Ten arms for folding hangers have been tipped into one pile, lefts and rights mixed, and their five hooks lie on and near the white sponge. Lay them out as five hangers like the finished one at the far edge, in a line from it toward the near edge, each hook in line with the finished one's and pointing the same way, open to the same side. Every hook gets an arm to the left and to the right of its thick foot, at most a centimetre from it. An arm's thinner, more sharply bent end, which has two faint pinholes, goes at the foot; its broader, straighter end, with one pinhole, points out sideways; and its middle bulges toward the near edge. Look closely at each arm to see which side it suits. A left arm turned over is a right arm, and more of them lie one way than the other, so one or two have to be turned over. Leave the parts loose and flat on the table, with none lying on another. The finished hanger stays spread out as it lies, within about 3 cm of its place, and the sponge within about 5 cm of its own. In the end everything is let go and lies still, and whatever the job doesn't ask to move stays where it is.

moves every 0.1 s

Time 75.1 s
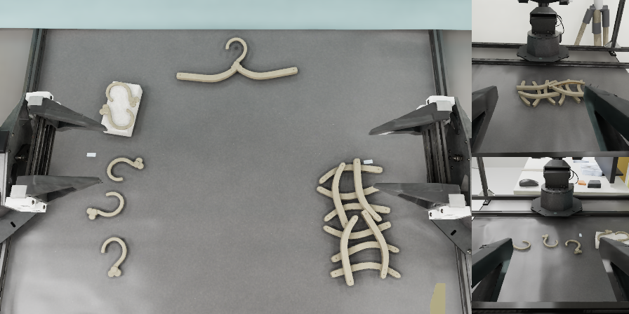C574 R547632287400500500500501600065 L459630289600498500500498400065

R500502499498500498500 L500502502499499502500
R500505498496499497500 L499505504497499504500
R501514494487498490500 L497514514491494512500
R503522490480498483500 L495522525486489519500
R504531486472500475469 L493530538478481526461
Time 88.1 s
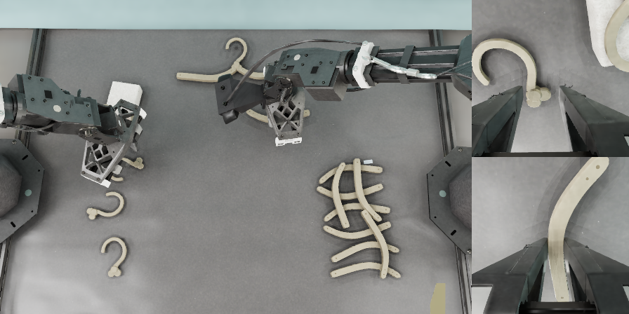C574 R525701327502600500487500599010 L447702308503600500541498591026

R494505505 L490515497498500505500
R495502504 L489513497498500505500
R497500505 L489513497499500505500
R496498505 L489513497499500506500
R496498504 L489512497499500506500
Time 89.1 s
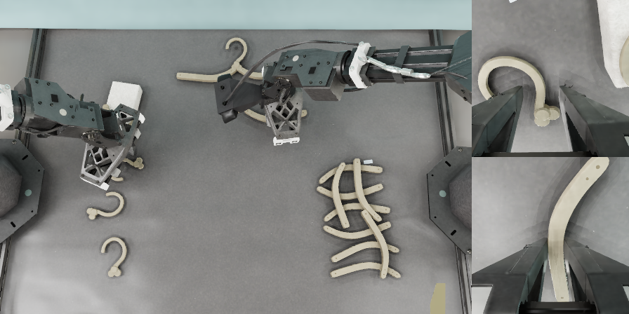C574 R523704328500600501488499599010 L444705307499600499541501591026

R500502500
R501502499
R502502498
hold
R502501498
R502501499
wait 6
R500500500500501500517 L500499500500500500473
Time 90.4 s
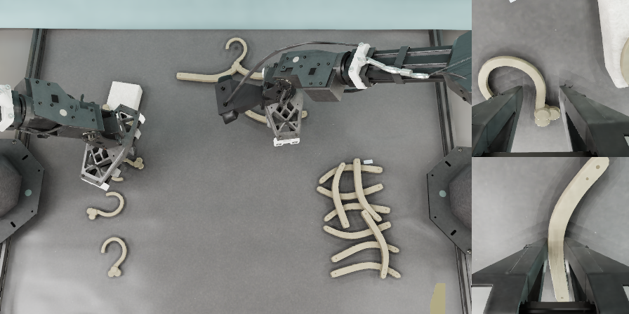C574 R524704328500600500488500599012 L444705307499600499541501591020

R499499500500501500517 L500500500500500500473
R500500500500500500513 L501499501500500500486
L500499501500500500493
L500500500500500500493
L501499501500500500493
hold
R500490500 L500487500
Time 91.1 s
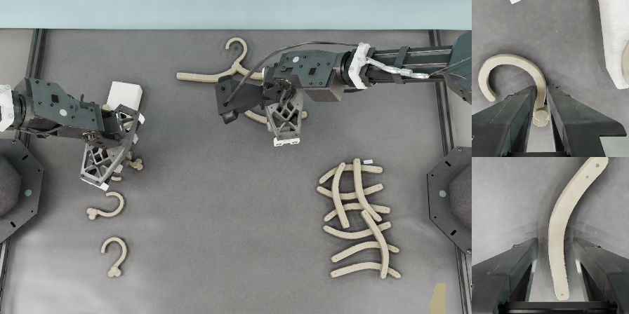C574 R524704328500600500488500599026 L444705307498600499541502591007

R499480500 L501475500
R502474497500504500500 L508468502500504499493
R503472495500509502500 L514468503500509498493
R513477485500523502508 L532475507500524498493
R525484475500535501508 L548480510501536498493
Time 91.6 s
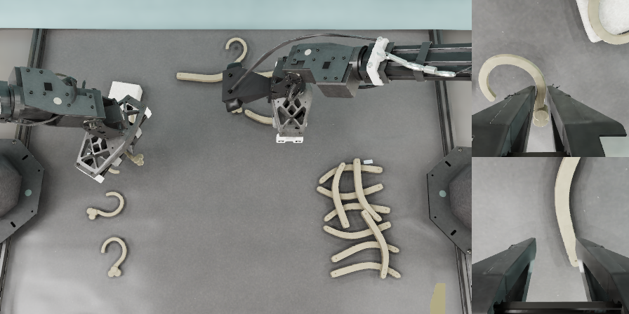C574 R529697325501600499509501600031 L449695309497600499558502581007

R537491464499546500500 L563488513501548498493
R542494456499551501500 L571493514501555499493
R546497453499552500500 L575495514501558499493
R547499454499552500500 L578495515501559499493
R548501454499550499500 L577495515501559499493
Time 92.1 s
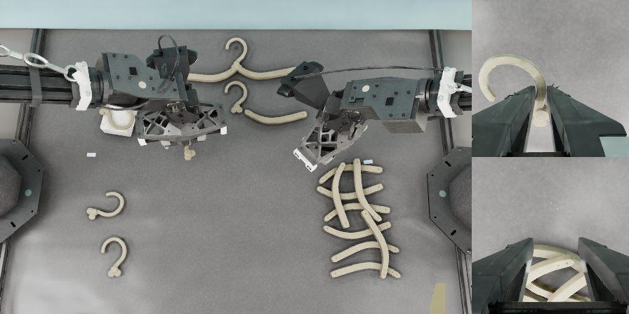C574 R548694307499600498581502558033 L481694316497600500600503505007

R548502455499549499500 L577494515501558498493
R542506461499541499500 L568497513501549497493
R535509467499533498500 L558500511501541497493
R523514479499520498500 L540503507501526497493
R512516488499509498500 L526505505501514497493
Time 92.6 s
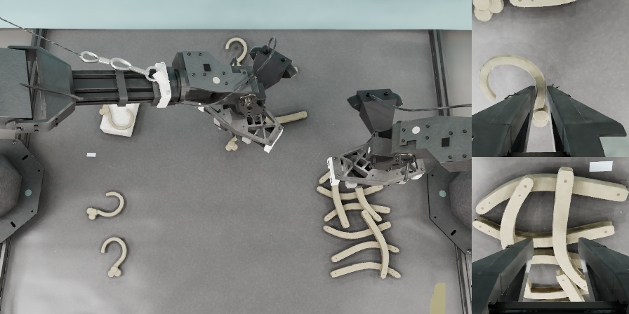C574 R562696293497600498600503506033 L505699320496600501583503444007

R505517495500503498500 L516506503501506497493
R503518497 L511504502501503496493
R503516498 L509501501501502496493
R503512498 L508498500501502496493
R505509497 L506496501501501497493
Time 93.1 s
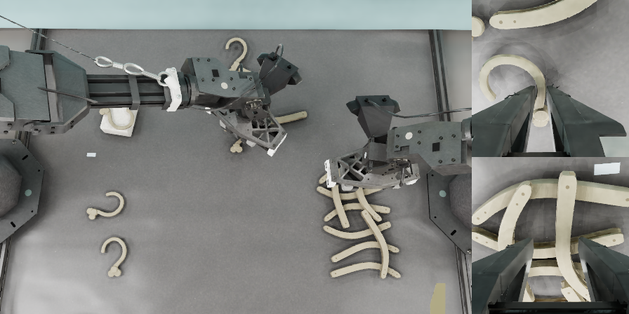C574 R561701292497600498600503503033 L507704321497600501581503441007

R505507498 L505494501501501497493
R506506497500499497500 L505492500501501497493
R506506498 L505491501501501497493
R505505498 L504492500
R504504498 L504491500
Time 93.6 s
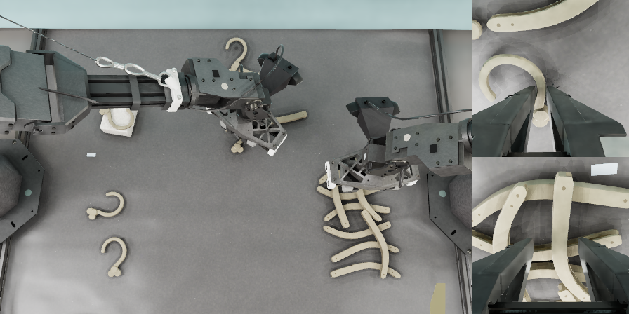C574 R562702292498600498600502504033 L508704321498600501581502441007

R502502498 L504491500
R502501499 L503492500
L501498500
L499503500
L499503500
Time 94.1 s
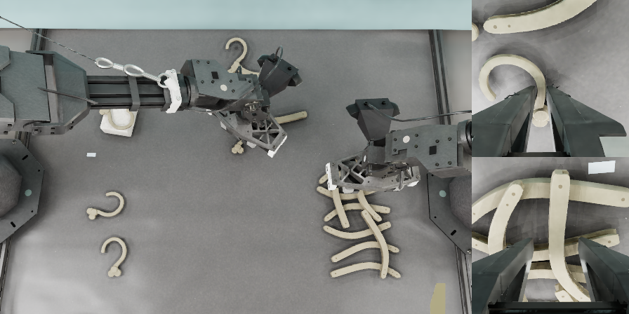C574 R562702292499600498600501504033 L508705321499600501580502440007

hold
L500498500
L500498500
hold
L500498500
L500498500
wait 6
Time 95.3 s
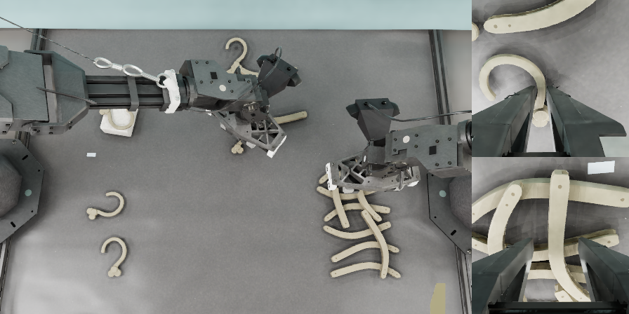C574 R562702292499600498600501504033 L508705321500600502580501440007

R499500500500500500466 L500499501500500500514
R500500500500500500466 L501499500500500500514
R500500500500500500481 L500501500500500500511
R499500500500500500490
R501500500500500500490
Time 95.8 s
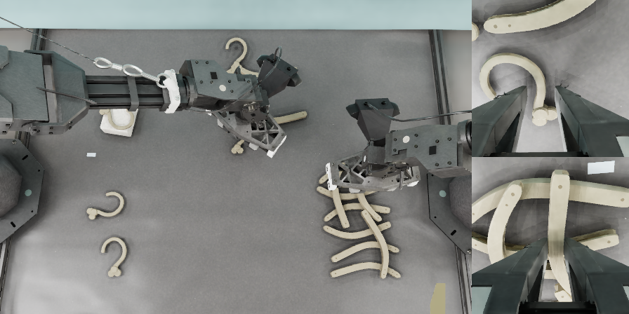C574 R562702292499600498600501504010 L508705321500600502580501440020

R500500500500500500490
hold
L500492500
L499486500
L496482497500502500500
L492482495500504500500
R499493500 L475486485500510500506
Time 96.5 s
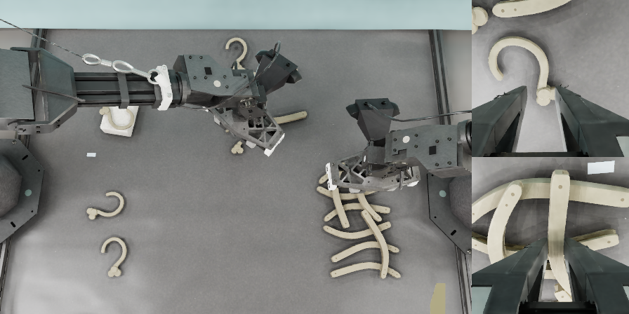C574 R562702292500600498600500504010 L505699319500600502578501437021

R500486500 L459493476500516501506
R493481501500497501490 L445497468500521501500
R483479502500493502490 L437501464500525501500
R463483505500483503490 L431503461500527501500
R446486507501475503490 L430504461500528501500
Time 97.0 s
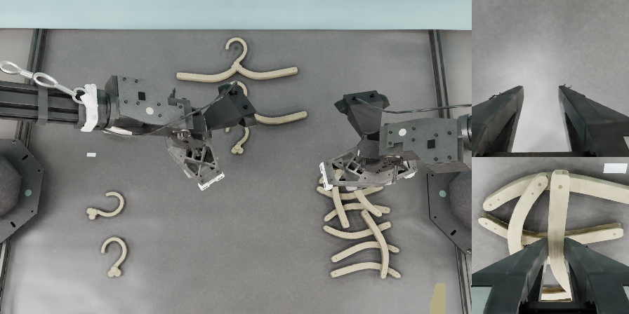C574 R557696293501600497598499518010 L481696304501600502550501413026

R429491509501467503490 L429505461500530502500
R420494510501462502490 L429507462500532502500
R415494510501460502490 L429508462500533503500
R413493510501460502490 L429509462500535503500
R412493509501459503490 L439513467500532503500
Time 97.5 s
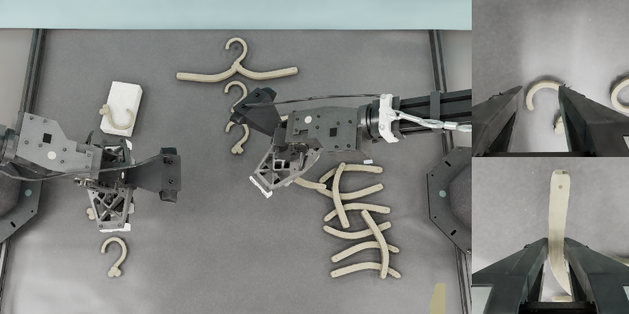C574 R524696298503600498571499570010 L453695286503600501500501400026

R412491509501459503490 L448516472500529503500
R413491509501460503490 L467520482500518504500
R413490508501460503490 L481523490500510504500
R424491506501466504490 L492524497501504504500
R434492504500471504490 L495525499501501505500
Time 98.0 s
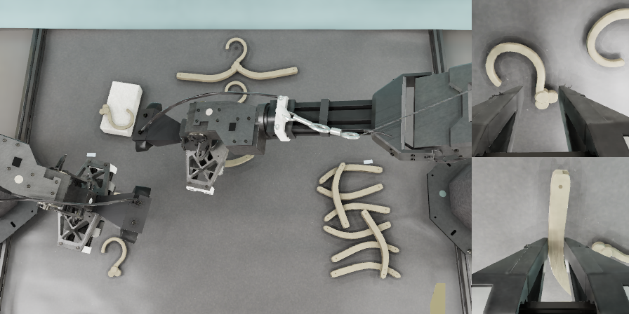C574 R490698304504600499519500598010 L444700278505600500476501403026

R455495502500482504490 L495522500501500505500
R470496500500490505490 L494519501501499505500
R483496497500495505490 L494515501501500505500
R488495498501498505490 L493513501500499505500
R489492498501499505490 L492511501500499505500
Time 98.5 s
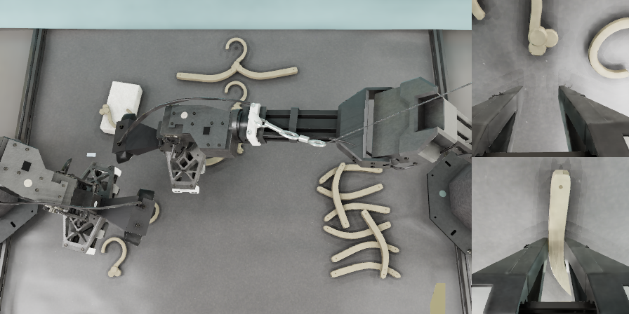C574 R483703305504600499507500600010 L445703278505600500476502403026

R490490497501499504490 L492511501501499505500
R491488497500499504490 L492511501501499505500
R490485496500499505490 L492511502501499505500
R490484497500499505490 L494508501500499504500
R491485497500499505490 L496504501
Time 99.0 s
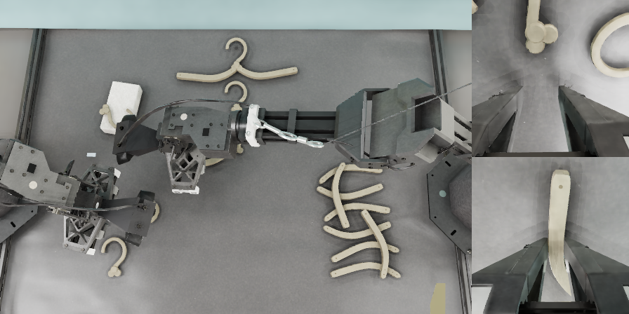C574 R483704305505600500507500600010 L443705278502600501476501403026

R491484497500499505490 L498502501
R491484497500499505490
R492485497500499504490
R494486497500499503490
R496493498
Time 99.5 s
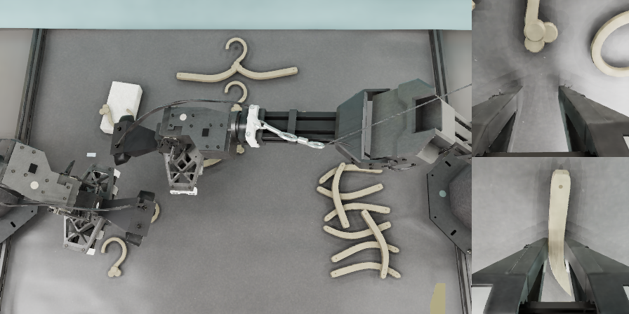C574 R481703304502600499506500600010 L443705278501600501476501403026

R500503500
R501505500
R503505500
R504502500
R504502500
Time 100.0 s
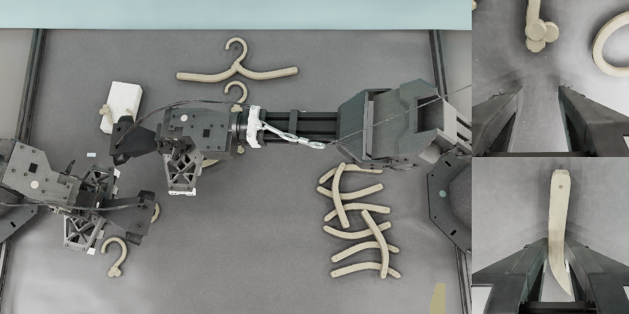C574 R481704304500600500506500600010 L443705279500600501477501403026

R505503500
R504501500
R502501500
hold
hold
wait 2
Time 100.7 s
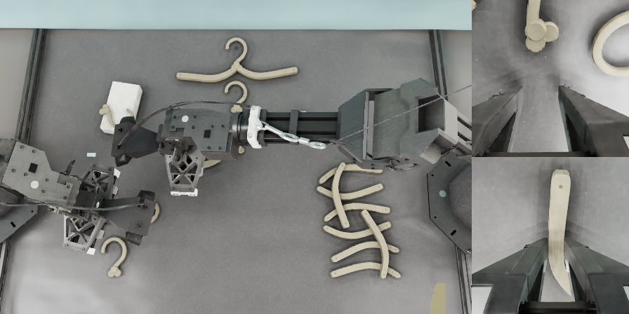C574 R481704304501600499506500600010 L443705279500600501477501403026

R501500500500500500516
R500500501500500500516
R500500501501500500513
hold
hold
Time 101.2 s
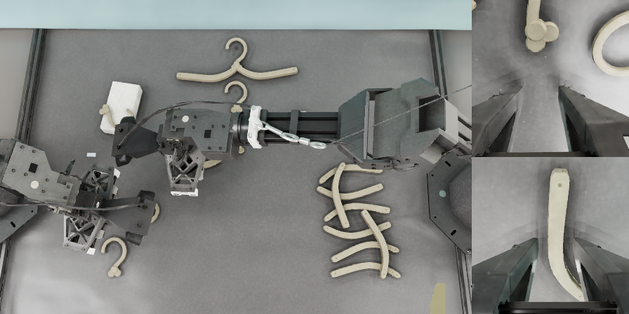C574 R482704304501600500506500600025 L443705279500600501477501403026

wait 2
R500490500
R500481499
R505477498500503500500 L500492500
R508477497500505501500 L501482500
R525482493500515501508 L507477498
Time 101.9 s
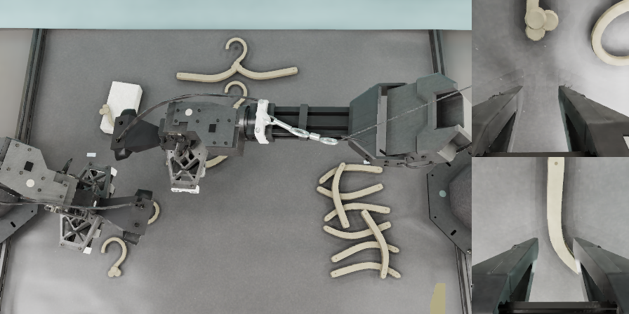C574 R483698304501600500509500600026 L441704279499600501477501403026

R540489489500523500508 L514476497500501498500
R556496486499531500505 L527480495500502497500
R565500483499535500500 L538485493500502497500
R570503482499536499500 L543493491500503497500
R571505482499537499500 L543500491500503498500
